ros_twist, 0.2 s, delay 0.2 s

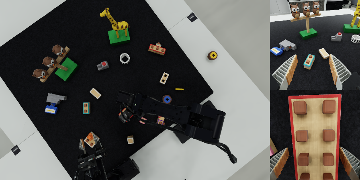R 251 -8 29, -9 26 -96, 99 14 -6, 83. L 258 217 214, 95 -21 -25, -21 -98 1, 52. Camera 294 -49 833, 5 -3 -100, -57 -82 0

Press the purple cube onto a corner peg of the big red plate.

right_twist: {linear: {x: 0.078, y: -0.068, z: 0.095}, angular: {x: -0.05, y: -0.01, z: -0.38}}
right_gripper: {position: 0.084}
left_twist: {linear: {x: 0.001, y: -0.111, z: -0.016}, angular: {x: 0.01, y: 0.38, z: -0.29}}
left_gripper: {position: 0.052}
